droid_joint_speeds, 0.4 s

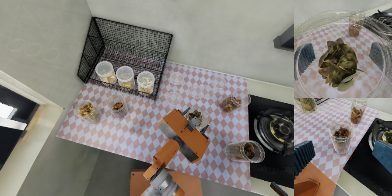R joints 81 -54 -90 -137 33 68 9, 317 -308 190, 73 26 -63, 34 -94 1, 88. L joints -100 -102 134 -103 -2 59 4, 534 -38 185, 56 -64 -52, -75 -66 0, 82. Camera 406 163 704, 39 -2 -92, -2 -100 1

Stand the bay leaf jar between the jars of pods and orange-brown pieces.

[0.00, 0.00, 0.00, 0.00, 0.00, 0.00, 0.00, 0.00, -0.37, -0.20, 0.17, 0.83, -0.54, -0.42, 0.37, 0.13]
